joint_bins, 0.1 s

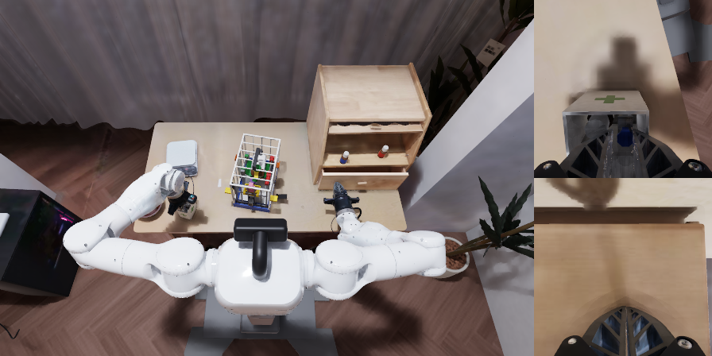R joints -38 -13 -21 -107 -111 39 37, 441 -324 99, 96 2 -26, -2 100 1, 0. L joints 30 -11 -10 -110 8 14 -74, 328 333 91, 0 1 -100, -95 30 0, 13. Camera -173 -10 1274, 48 -1 -88, 1 -100 1

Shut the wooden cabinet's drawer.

130 125 130 131 131 126 126 0 128 128 128 128 128 128 128 0
